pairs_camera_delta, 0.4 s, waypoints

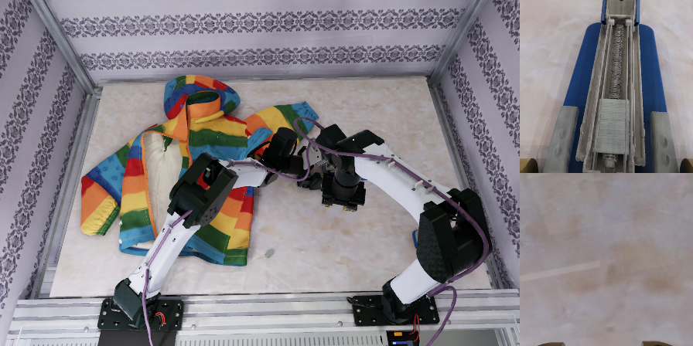R 195 82 935, 1 54 84, 97 19 -13, 29. L 197 -8 1085, 93 13 34, 6 87 -49, 59. Camera 953, -1 -49 -87

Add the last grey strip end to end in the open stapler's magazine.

R: position x=+4 y=-7 z=-7 rotation rx=+0.6 ry=-28.7 rz=-47.8 grip=+1 | L: position x=-1 y=+3 z=+0 rotation rx=-0.7 ry=-0.4 rz=+0.9 grip=-14
